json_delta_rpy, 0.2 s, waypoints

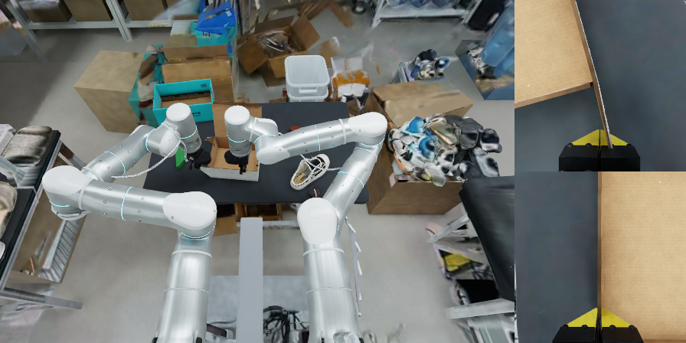R 620 76 92, 1 1 -100, 99 -11 1, 2. L 658 317 69, 0 0 -100, -93 38 0, 0. Camera -117 -18 1266, 53 2 -85, 0 -100 -2

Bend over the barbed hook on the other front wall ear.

{"right": {"position": {"x": -1.2, "y": -1.7, "z": -3.9}, "rotation": {"roll": -0.3, "pitch": 0.3, "yaw": -0.1}, "grip": 0.00}, "left": {"position": {"x": -4.8, "y": 8.1, "z": -3.2}, "rotation": {"roll": 0.0, "pitch": 0.1, "yaw": 8.5}}}
